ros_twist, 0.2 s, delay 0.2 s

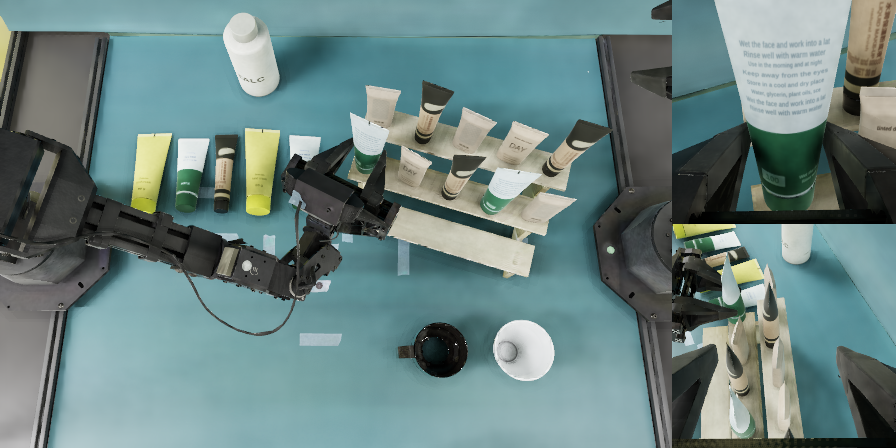R 90 -254 404, 33 80 -50, 92 -39 0, 62. L 104 -20 153, 88 -45 -13, -45 -89 -1, 37. Camera -173 -2 778, 27 3 -96, 2 -100 -3

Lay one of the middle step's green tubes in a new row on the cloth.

right_twist: {linear: {x: 0.000, y: 0.000, z: 0.000}, angular: {x: 0.00, y: 0.00, z: 0.00}}
right_gripper: {position: 0.062}
left_twist: {linear: {x: -0.079, y: 0.114, z: -0.016}, angular: {x: 0.11, y: 0.62, z: 0.14}}
left_gripper: {position: 0.024}
